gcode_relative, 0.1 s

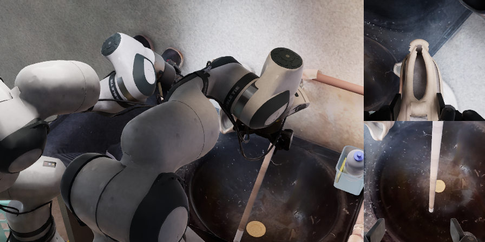R 406 -239 235, 21 14 -97, 9 -99 -13, 89. L 531 48 236, 63 -29 -72, 71 59 38, 52. Camera -465 -487 1085, 66 37 -65, 49 -87 0

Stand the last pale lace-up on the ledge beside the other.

T1 G91 G1 X-0.3 Y-0.5 Z-3.3 A-0.4 B0.0 C-0.3 S89.0
T2 G91 G1 X7.6 Y2.6 Z-8.1 A-2.1 B1.4 C4.3 S11.5
